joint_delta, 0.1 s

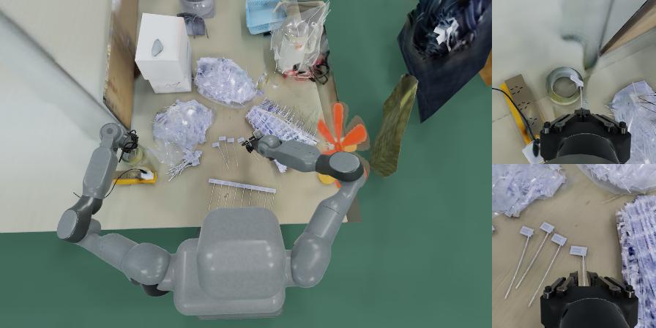R joints 27 54 -91 85 109 -26 17, 612 -81 44, 42 28 -87, 56 -83 0, 19. L joints 4 -30 23 -77 -149 16 -79, 573 474 138, 27 12 -95, 88 -44 20, 1. Camera 9 -39 1346, 36 -2 -93, -3 -100 1

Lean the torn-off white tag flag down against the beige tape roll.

R501500498499502502498501 L509517499482494494505499
